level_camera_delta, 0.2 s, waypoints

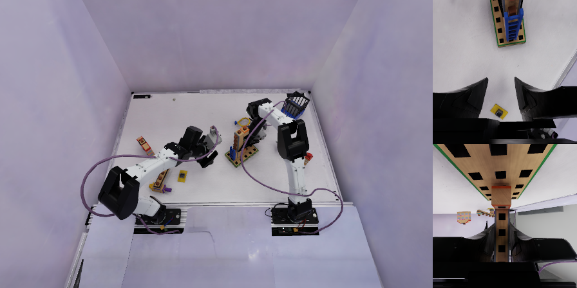R 94 864 491, -45 80 -41, 61 -6 -79, 31. L -51 855 436, 61 72 34, 50 -1 -87, 62. Camera 953, -2 86 51, 100 2 0

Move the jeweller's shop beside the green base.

R510524501509498495469 L500500500500500500501
